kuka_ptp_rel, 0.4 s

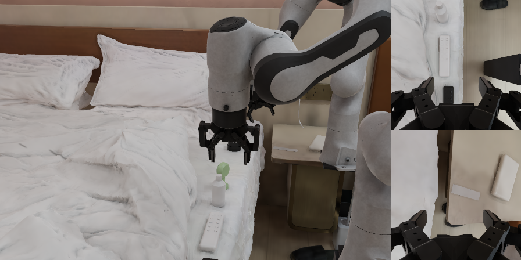R joints -15 -3 -2 -152 -26 128 40, 310 -496 161, -37 -25 -90, -91 -8 40, 84. L joints -1 -35 12 -152 -9 115 58, 347 354 335, 0 -27 -96, -100 -1 0, 68. Camera 238 1247 734, 20 -92 -34, -98 -21 0

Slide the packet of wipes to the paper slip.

R: PTP_REL {A1 -5.07, A2 2.12, A3 -6.61, A4 -1.97, A5 -3.39, A6 3.50, A7 -21.50}
R: GRIP(83.8)
L: GRIP(68.2)
